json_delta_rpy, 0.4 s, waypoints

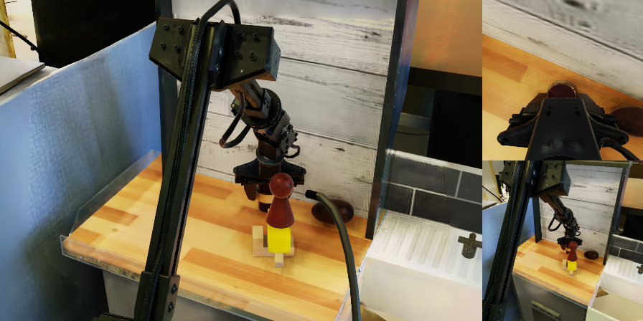R 435 94 38, 38 18 -91, 42 -91 0, 39. Camera -268 -216 565, 76 38 -53, 45 -89 0

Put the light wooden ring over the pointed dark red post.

{"arm": {"position": {"x": 2.8, "y": -1.2, "z": -11.4}, "rotation": {"roll": -0.2, "pitch": 0.1, "yaw": -1.0}, "grip": 0.59}}
